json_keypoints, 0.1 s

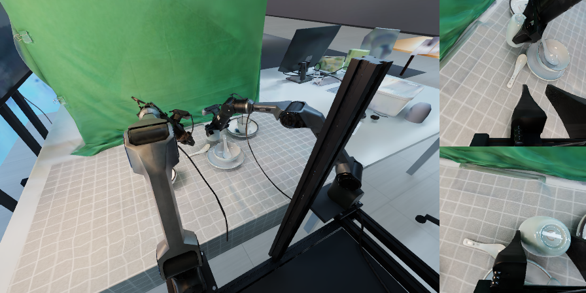R 523 -15 62, 49 14 -86, 24 -97 -2, 69. L 421 146 123, 15 -55 -82, -88 -45 14, 38. Camera -189 281 602, 70 -32 -64, -42 -91 0
{"right": {"points": [464.0, -31.6, 164.9, 512.1, 28.4, 62.6, 533.7, -57.5, 60.8]}, "left": {"points": [403.2, 211.5, 221.5, 395.8, 132.5, 126.9, 447.1, 158.9, 118.7]}}

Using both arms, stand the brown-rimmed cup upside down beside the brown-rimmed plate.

{"right": {"points": [467.5, -29.1, 171.7, 523.3, 20.6, 72.4, 540.8, -41.6, 72.1]}, "left": {"points": [404.3, 210.4, 214.6, 395.8, 133.9, 118.2, 446.5, 160.0, 110.2]}}
